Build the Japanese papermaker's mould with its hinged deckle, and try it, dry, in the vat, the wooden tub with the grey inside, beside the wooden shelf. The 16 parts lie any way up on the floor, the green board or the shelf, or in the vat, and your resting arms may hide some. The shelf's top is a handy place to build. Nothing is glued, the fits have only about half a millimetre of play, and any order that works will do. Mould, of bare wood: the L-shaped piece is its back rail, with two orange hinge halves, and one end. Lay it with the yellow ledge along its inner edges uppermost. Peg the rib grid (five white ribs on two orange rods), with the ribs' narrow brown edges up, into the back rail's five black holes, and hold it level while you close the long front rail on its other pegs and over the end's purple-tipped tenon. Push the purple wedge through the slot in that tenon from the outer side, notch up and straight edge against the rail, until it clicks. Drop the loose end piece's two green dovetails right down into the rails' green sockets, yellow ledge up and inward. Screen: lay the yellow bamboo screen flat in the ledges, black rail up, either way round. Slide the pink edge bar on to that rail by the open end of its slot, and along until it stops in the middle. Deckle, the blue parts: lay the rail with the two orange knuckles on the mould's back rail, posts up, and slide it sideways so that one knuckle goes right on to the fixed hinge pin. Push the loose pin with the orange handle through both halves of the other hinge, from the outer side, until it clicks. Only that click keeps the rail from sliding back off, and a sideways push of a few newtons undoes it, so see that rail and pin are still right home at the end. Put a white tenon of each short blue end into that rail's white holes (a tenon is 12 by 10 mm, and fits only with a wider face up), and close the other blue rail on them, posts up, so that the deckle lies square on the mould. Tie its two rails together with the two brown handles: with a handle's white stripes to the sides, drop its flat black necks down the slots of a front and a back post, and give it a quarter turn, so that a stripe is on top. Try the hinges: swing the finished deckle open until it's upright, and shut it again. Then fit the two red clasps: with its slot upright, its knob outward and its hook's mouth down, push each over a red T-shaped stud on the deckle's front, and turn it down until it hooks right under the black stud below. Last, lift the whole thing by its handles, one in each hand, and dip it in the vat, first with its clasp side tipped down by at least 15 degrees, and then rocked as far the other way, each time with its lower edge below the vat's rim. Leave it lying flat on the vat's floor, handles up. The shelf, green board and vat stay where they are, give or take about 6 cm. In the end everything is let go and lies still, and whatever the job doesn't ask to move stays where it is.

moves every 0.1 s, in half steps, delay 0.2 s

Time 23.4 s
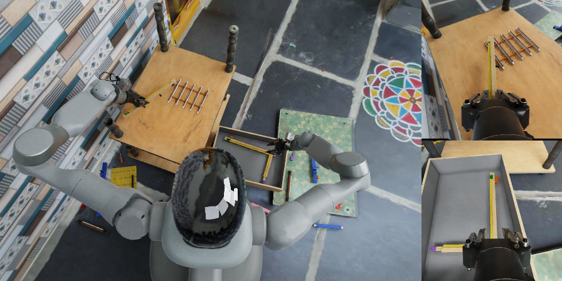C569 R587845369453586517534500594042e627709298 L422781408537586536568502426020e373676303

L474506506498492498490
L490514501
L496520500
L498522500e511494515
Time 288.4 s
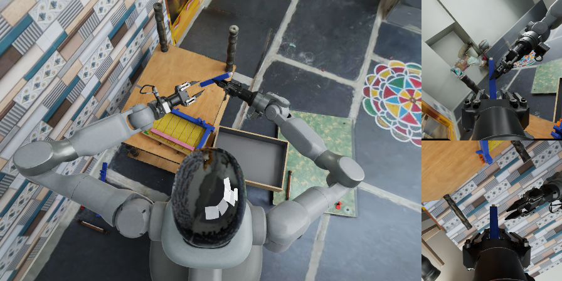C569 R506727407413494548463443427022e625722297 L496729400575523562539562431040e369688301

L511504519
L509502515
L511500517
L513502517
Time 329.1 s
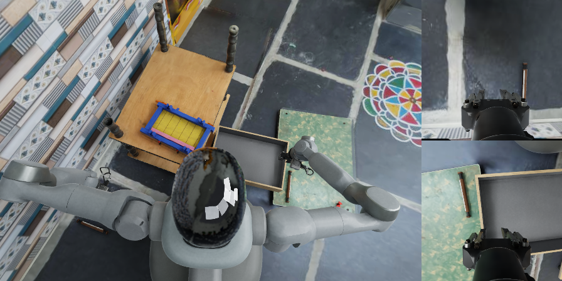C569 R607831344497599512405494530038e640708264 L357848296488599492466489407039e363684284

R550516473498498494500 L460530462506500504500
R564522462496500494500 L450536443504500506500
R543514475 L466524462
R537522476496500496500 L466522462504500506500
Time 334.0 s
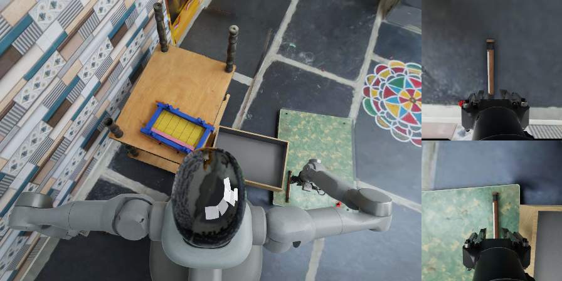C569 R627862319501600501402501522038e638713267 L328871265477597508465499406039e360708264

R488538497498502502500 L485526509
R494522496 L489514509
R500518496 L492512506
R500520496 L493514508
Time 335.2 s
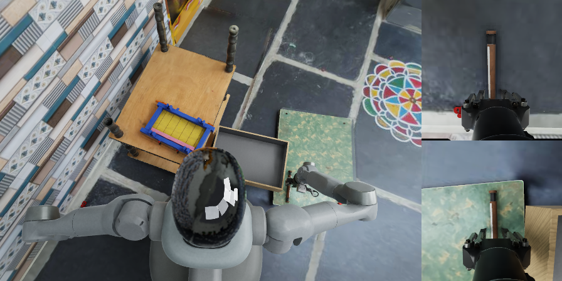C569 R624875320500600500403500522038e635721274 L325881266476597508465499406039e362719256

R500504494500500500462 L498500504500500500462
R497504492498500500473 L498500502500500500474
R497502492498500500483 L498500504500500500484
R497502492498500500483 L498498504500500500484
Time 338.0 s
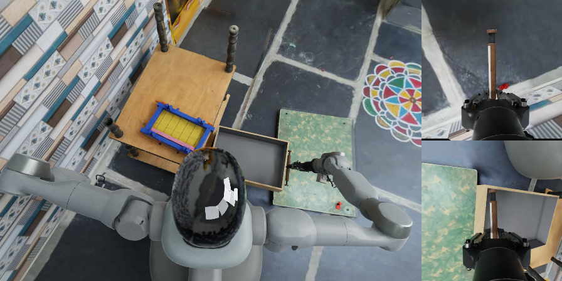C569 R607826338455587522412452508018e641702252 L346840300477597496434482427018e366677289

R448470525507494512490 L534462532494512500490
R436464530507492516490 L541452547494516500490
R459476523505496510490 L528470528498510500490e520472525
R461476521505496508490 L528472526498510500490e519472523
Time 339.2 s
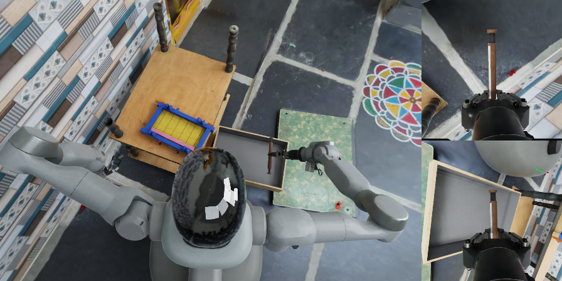C569 R580811349436573523424435494018e640704258 L363818318472596494419473447018e379658301

R424450531509490517490 L553438541494522504490
R404436540511488519490 L568424560496526506490
R406436538509488519490 L567424552496526506490
R406434536509488519490 L571424550496528506490
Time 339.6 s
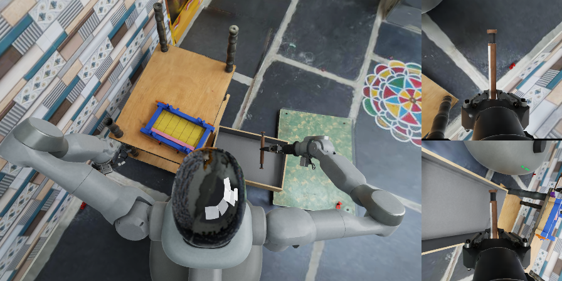C569 R567803354428565522431429486018e640705263 L371808326468595495415469459018e386650303

R408434534511488517490 L569422548497526508490
R408432532511486517490 L569424548499526508490
R406432532509486519490 L567424550501528508490
R408432532509488517490 L570432556501528508490
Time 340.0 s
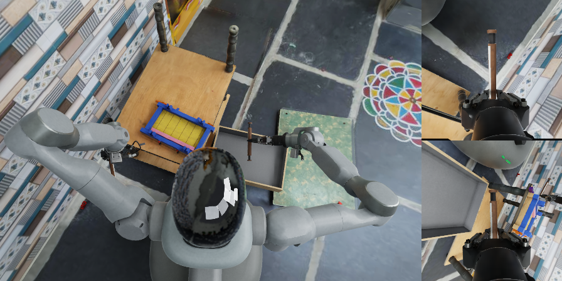C569 R547788362417553519444421475018e638707272 L386789338461592500410462478018e399638305

R412432532511488517490 L570438564503528508490
R423438525509490515490 L558452560504522506490e532482502
R435448520507492512490 L547462553504518506490e524488504
R441454520507492510490 L541466553504516506490
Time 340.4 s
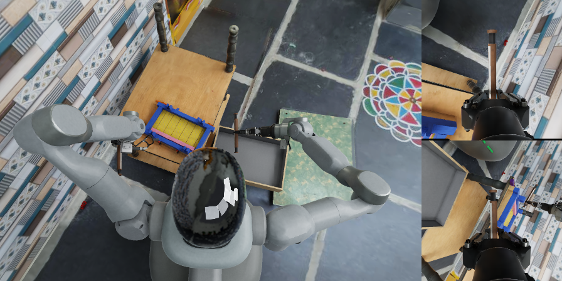C569 R529775367410541515457416466018e635709281 L399777350456590509410457494018e409631304

R463470514506496506490 L526480534502510504490
R463470512506496508490 L522480535502510506490
R453462513505494510490e486486537 L527472546505514510490
R439452516507492512490e481484547 L536464562507518510490
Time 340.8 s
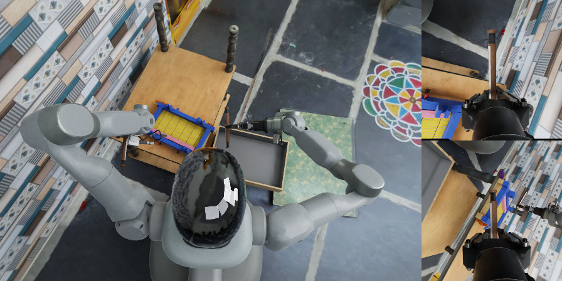C569 R521769370407536513462416461018e633710287 L405771357454588514412453502018e414628305

R464476508504494504490 L522480537504510506490
R460486509502496504490 L526486536504512506490
R447482519505496508490 L539486546505516510490
R431476520507494510490 L548482557505518512490
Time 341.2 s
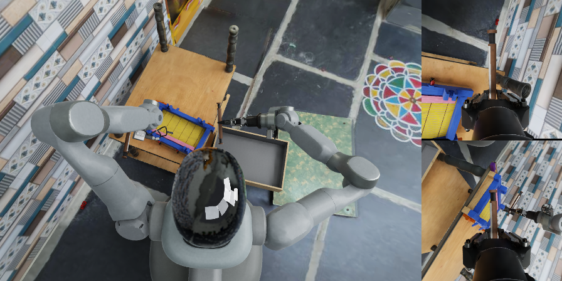C569 R511762373405530510469415457018e629709294 L410766366451584522415448508018e420627308

R457486513504496506490 L530490534502512506490e503512518
R469498512504496504490 L534496532504512506490e495516520
R469506518e478496533 L551500539505516508490
R461506521504498504490e472496538 L563500548505520510490
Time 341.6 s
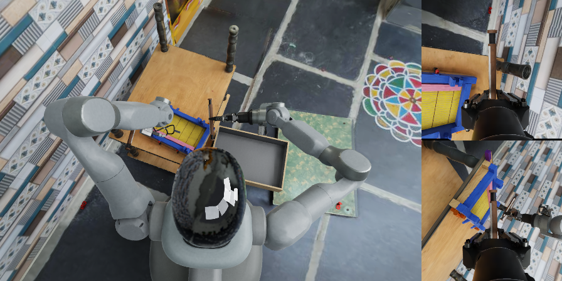C569 R502759375404526508474415454018e626710300 L417763374448580529420443515018e425628312

R475506512 L538500532504512506490e504520526
R492506505 L540502528504510504490e492524527
L554506533504514506490
L567504540505520508490
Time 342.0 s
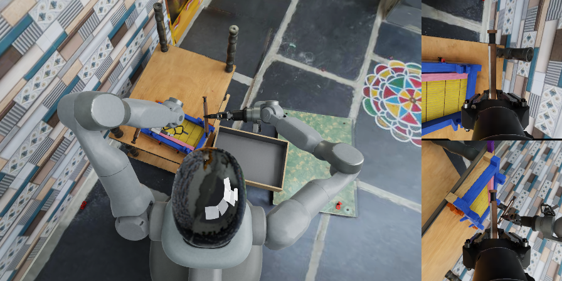C569 R496760378403524507476416451018e622710305 L427763382447576538425437522018e429632318

L542504525504512506490e500526528
L539506522504510506490e488534531
Re498484504 L548512523502512504490
Re498482506 L550510525504514504490
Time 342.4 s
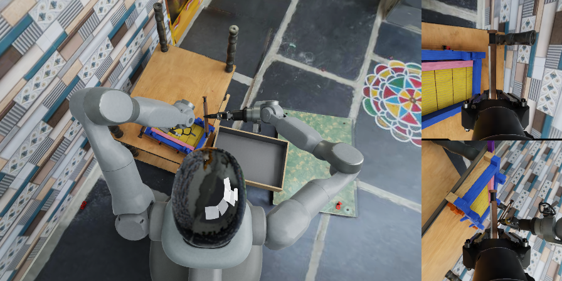C569 R497760378403524507476416451018e622710306 L437764388447572546432432527018e432637324

L537506520504510504490e500530526
L529506514502508504490e486532525
L521514509
R498496500 L512518505
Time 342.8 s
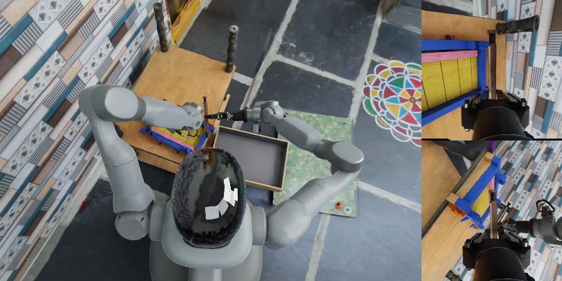C569 R497760378403524507476416452018e622708306 L444765392449569551436429530018e433641328

L508518503502502500490
L508516503e489524517
L508516501e487526517
Re498486504 L508518499
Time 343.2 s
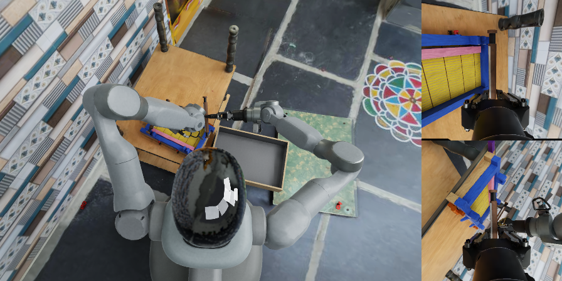C569 R497760378403524508476416452018e622708306 L446768393449568553437429531018e433645332

Re498486504 L508514503500502500490
R500502496 L504508502
L502504500
hold
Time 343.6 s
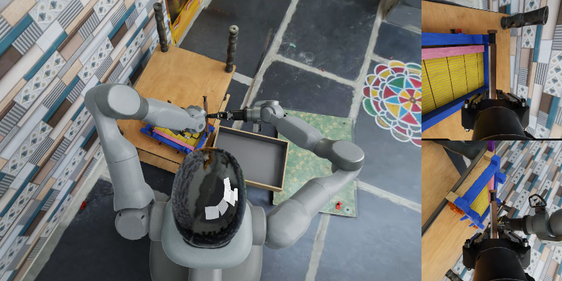C569 R497760378403524508476416451018e621706307 L448770393450568553437429532018e432648334

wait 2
L500506500
L500510502
L500510502
L500510502500502498490
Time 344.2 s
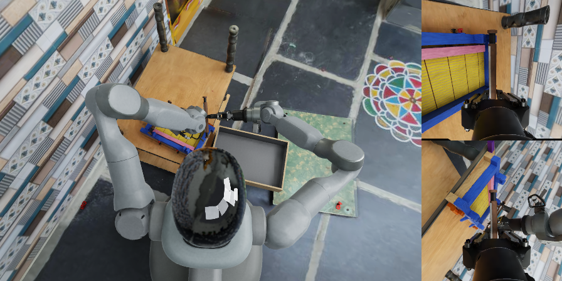C569 R497760378403524508476416451018e621706307 L448771393450568553437429532018e432649334

L500506502e486508503
L496504498
L500502496
L500502496
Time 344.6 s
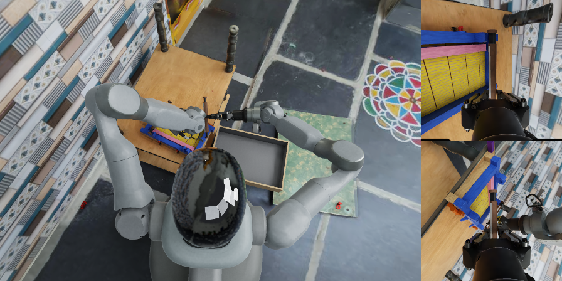C569 R497760378403524507476416451018e621706307 L448772394451568554437429532018e432650335

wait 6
L500502500
L500504500
L500508500
L500510502
L500510502
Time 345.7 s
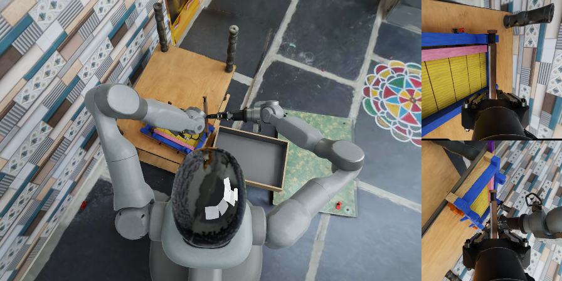C569 R497760378403524508476416451018e621706307 L448773393451569554437429533018e431651335

L500510502
L500510500
L500512500
L500512502
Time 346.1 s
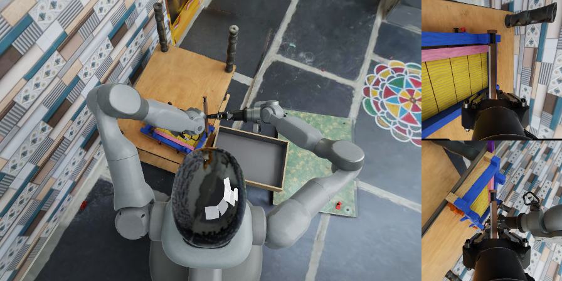C569 R497760378403524508476416451018e621706307 L448775394451568554437429532018e432652336

L500512502
L500510502
L500510502e492512505
L500510502e492512506
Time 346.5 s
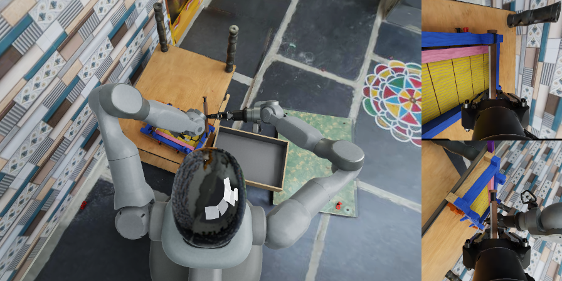C569 R497760378403524508476416451018e621706307 L448777394451568554437429532018e432654337

L500510502
L500506502
L500500500
hold
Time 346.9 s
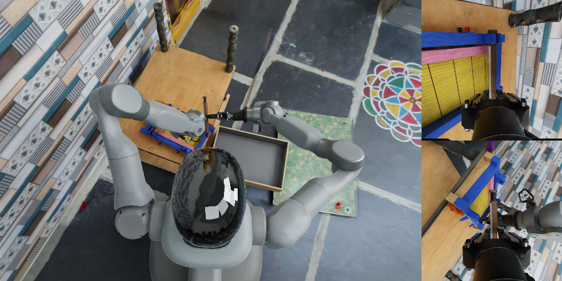C569 R497760378403524508476416451018e621706307 L448779394451568554437429532018e430655337

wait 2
L502500500495500490490
L504500498491500481490
L504500498488500477490
L504500498488500477490
L502500498488500477490
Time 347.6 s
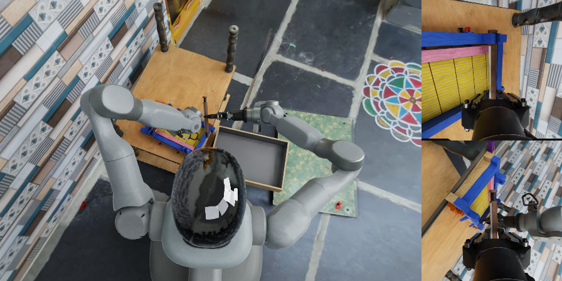C569 R497760378403524508476416451018e621706307 L448779393459576550430438536018e423654334

L502500498488500477490
L502500498489500479490
L502500500489500481490
L502498500491500481490e470490476
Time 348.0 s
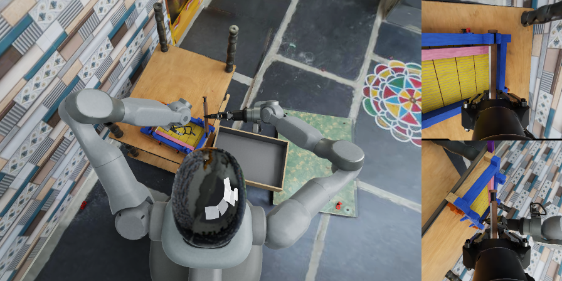C569 R497760378403524508476416451018e621706307 L448779393472586543421454541018e411653329

L502498500491498481490e476488475
L500498500491498483490
L500500500491500483490
L500498500491500483490
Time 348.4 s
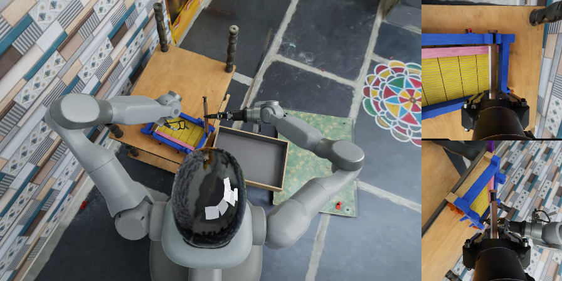C569 R497760378403524508476416451018e621706307 L449779393484592537416468543018e404652324

L500498500491500483490e489488481
L500498502491500483490e497482482
L498498502491500483490
L498498502491498483490
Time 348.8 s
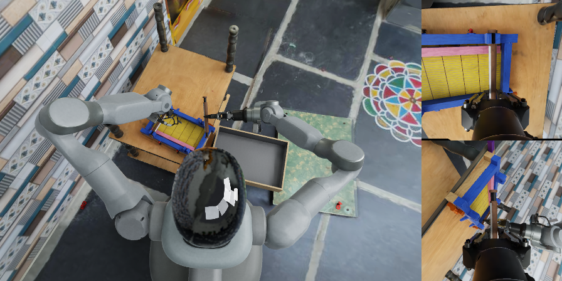C569 R497760378403524508476416451018e621706307 L449779393495595531413481545018e399652320

L498498502491498483490e495490488
L498498502491500483490e505484492
L496498502493500484490
L496498502493498484490
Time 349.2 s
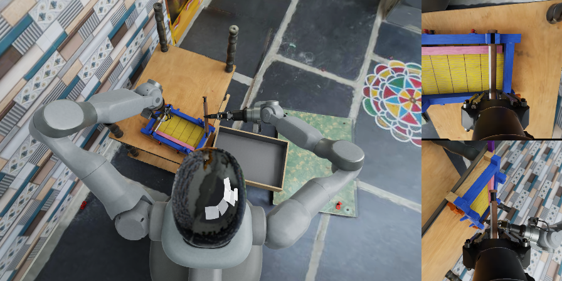C569 R497760378403524507476416451018e621706307 L449779392508597525411496546018e396652318

L496498502491498483490e504492498
L496500504491500483490e514486503
L496498504491500485490
L496498504493498484490
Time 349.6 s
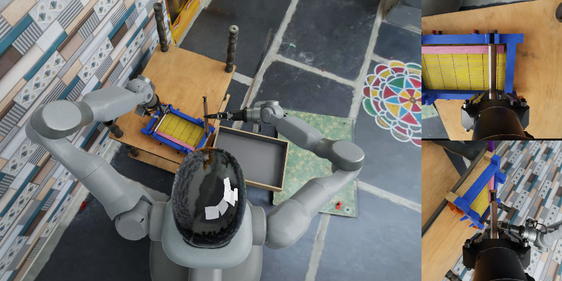C569 R497760378403524507476416451018e621706307 L450779392522596518412512545018e396651317

L496498504493498484490e508496505
L496498504491500485490e521490511
L496498504491500485490
L496500504493498484490
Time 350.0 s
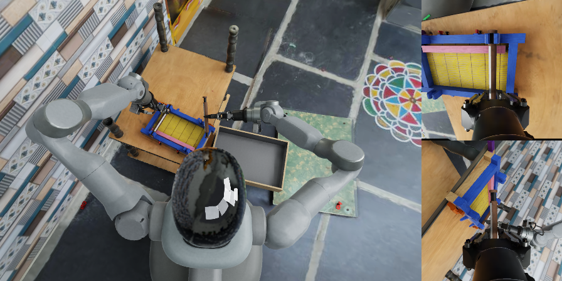C569 R497760378403524507476416451018e621706307 L450779392532594512414524544018e396652317

L496500504493498484490e513502513
L496498504493500484490e523498519
L494498506493500486490
L494500506493500484490
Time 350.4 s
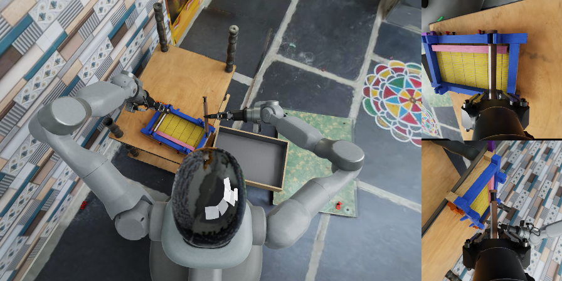C569 R497760378403524507476416451018e621706307 L450779392545589506418539542018e397653320

L496500506491498485490
L496498506491498485490e521508523
L496498506493500486490e530504526
L494500506493500486490
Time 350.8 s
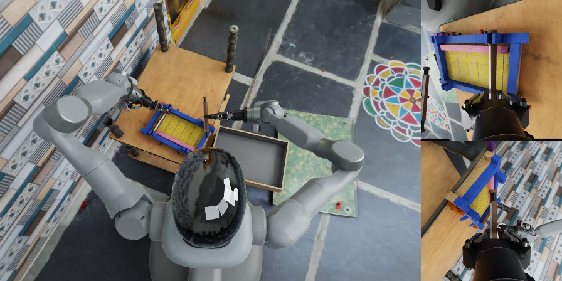C569 R497760378403524507476416451018e621706307 L450779392556583500423551539018e398657323

L494500506493498486490
L496500506493498486490
L496500506493500486490e517518523
L496500506493500486490e524518527
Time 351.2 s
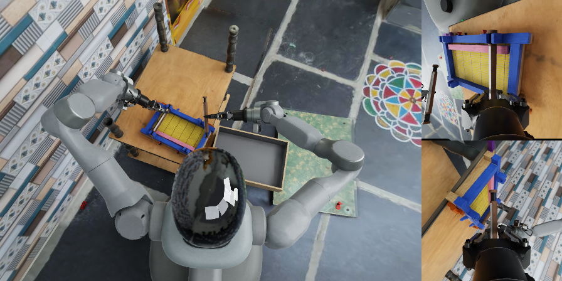C569 R497760378403524507476416451018e621706307 L450778392563577496429560536018e400660326

L494500506495500486490
L494500506495498486490
L496500506493498486490e509530519
L496500506495500492490e513516515
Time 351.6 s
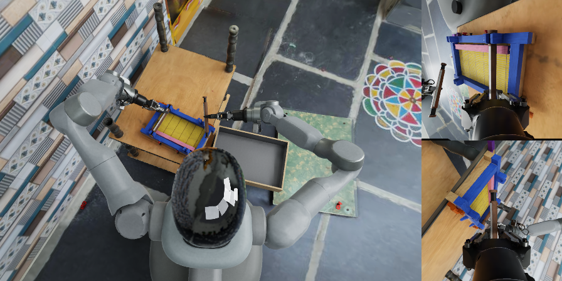C569 R497760378403524507476416451018e621706307 L450778392573568492437571532018e402665330

L494502506
L496500504
L496500504
L496500504
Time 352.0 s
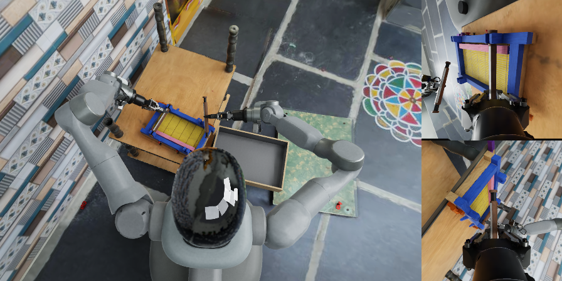C569 R497760378403524507476416451018e621706307 L450778392575565491440574530018e403668332

L496500504
L496500504
L496500504
L496500504
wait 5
R492492501494508498490
R484484499490514497490
R473478490486520493490
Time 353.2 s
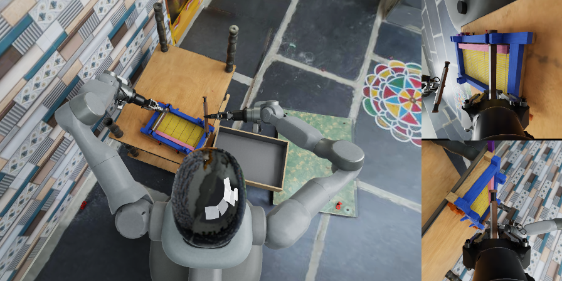C569 R497760378403524509475416453018e622706306 L450778392575566491439573531018e403668332

R469480486481524489490
R466488474479524489490
R468496474477524489490
R472502472475522488490
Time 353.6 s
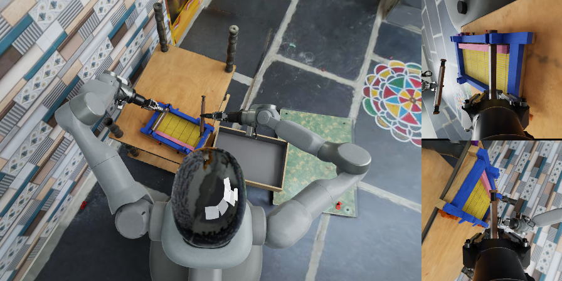C569 R491758378409534523461412472018e624703304 L450778392575566491439573531018e403668332

R474500474477522487490
R476500469477522487490
R476500463477522485490
R478504463477520485490
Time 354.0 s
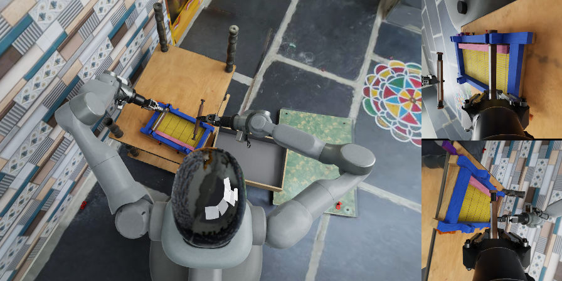C569 R488759374417546531450413494018e624700303 L450778392575566491439573531018e403668332

R479508459477518485490e481496523
R485516461477518483490e480500527
R484516463481514487490
R486514471485510489490
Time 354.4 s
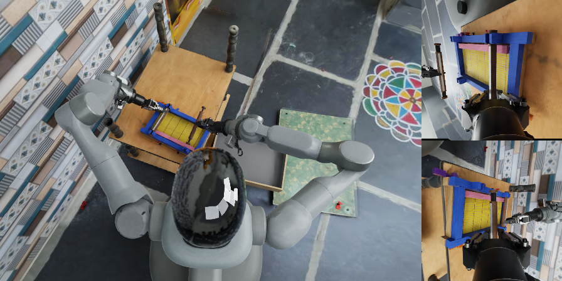C569 R486762368429561535442421519018e622698307 L450778392575566491439573531018e403668332

R491516483492504495490
R493514490498500498490
R498518494
R498518494498502498490
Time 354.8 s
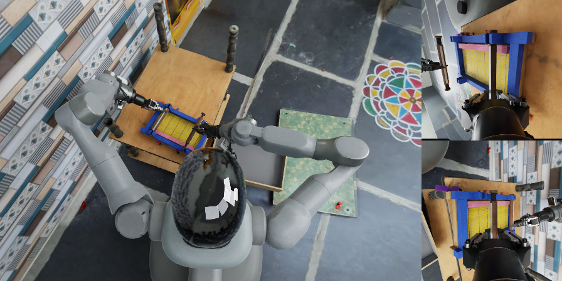C569 R485766364435568534439427530018e619697311 L450778392575566491439573531018e403668332

R498518494
R497518492498500498490
R498518494
R498512496
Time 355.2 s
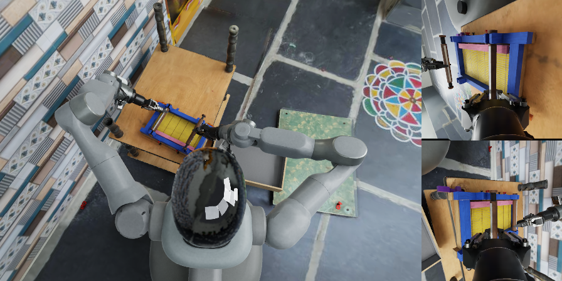C569 R485769363436569534438428531018e618698311 L450778392575566491439573531018e403668332

R498506498
hold
hold
hold
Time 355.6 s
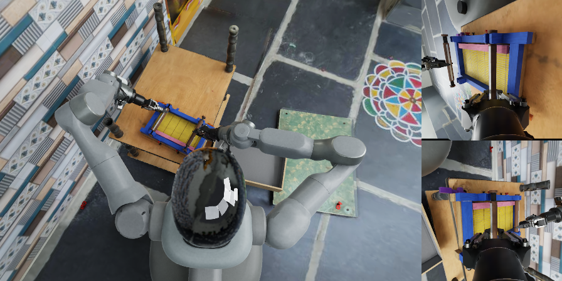C569 R484770363436569534438428531018e618699312 L450778392575566491439573531018e403668332

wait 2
R498504500498500498490 L504500494
R496508502496500496490 L507500490
R496510502 L505498490
R496508502498498496490 L505498490
R498506500 L505500492e510496505
L505500492e510496505
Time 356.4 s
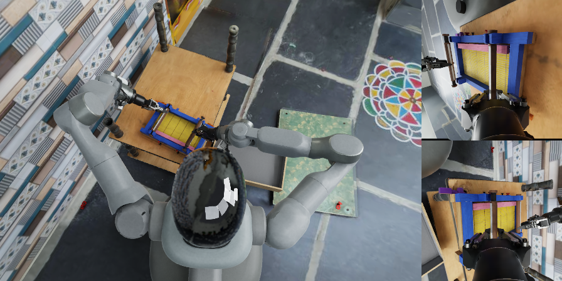C569 R484772363438572532436430533018e616699313 L450778392574566492439573531018e403667332

L505500492
L503500492
L503500492
L505500492
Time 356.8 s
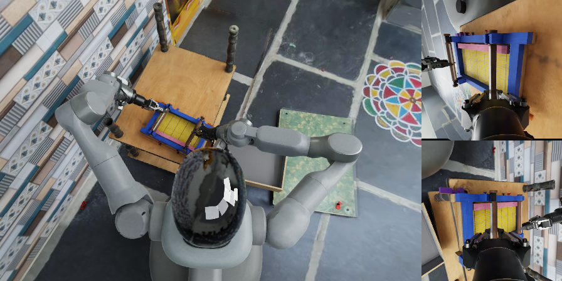C569 R483772363438572531436431533018e616699314 L450778392575566492439573531018e404666332

L505500492
L503500492
L503500492
L505500492
L505500492
L505500492
L503500492
L503500492
L504500494
L504500494
L504500494
L504500494
L504500494
L504500494
L502500496
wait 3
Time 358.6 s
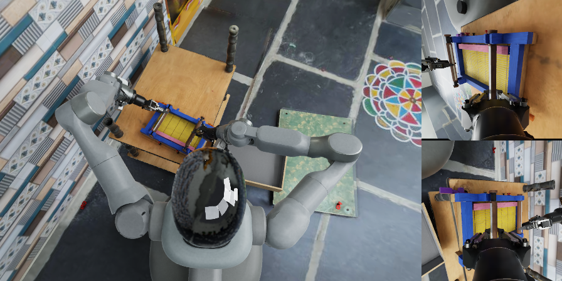C569 R484772363438572531436431533018e616699314 L451778391575566491439573531018e404666332

hold
R502500500
R504500498
R504502500
R502504500
R502508500
R500510500
R500512500
R500512500
R500512500
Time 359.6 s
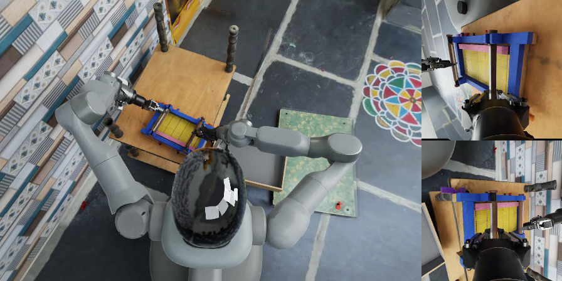C569 R484774363438572531435431532018e616699314 L451778391575566491439573531018e404666332

R500500500
hold
R502500500
hold
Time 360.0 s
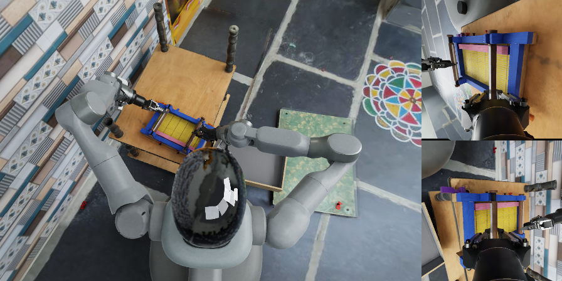C569 R484774363438572531436431533018e616699314 L451778391575566491439573531018e404666332

hold
R502502500
R504506500502500500490
R504508500
R502512500
R502514500
R500500500
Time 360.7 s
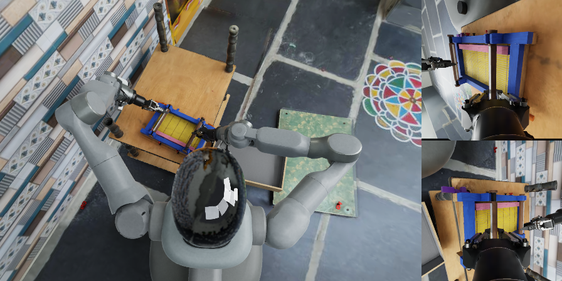C569 R484774363438572532435430531018e616699314 L451778391575566491439573531018e404666332

R500500500
hold
hold
hold
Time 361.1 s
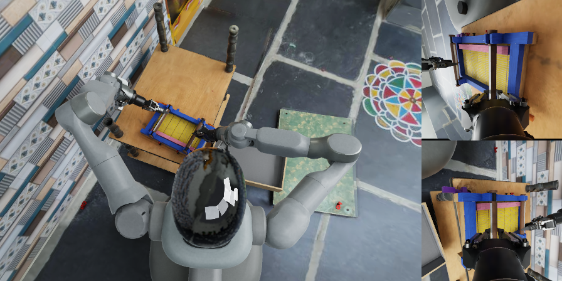C569 R484775362438572531435431532018e616700314 L451778391575566491439573531018e404666332

R498500502
R498504502500498502490
R498506502
R498510502
R498510500
R498512500
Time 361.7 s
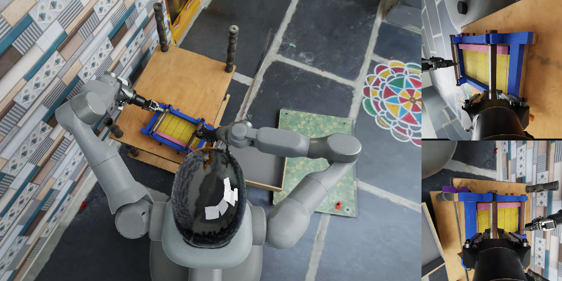C569 R484776362438572531435431532018e616700314 L451778391575566491439573531018e404666332

R498512500
R498512500
R498508500
R498504500
